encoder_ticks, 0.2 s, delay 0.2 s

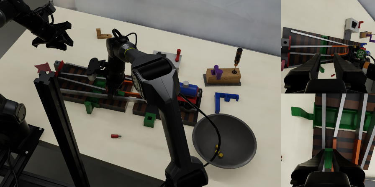R joints 46 124 -92 8 58 -59, 272 66 70, -3 13 -99, 97 24 1, 15. L joints 13 76 -53 -37 60 9, 291 247 207, 40 -43 -81, 28 -78 56, 28. Camera -360 -317 960, 57 25 -78, 40 -92 0
2567,3455,996,2142,2708,1382,15,2192,2918,1439,1625,2731,2145,28

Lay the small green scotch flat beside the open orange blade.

2568,3464,998,2142,2697,1384,0,2192,2918,1439,1625,2731,2145,28
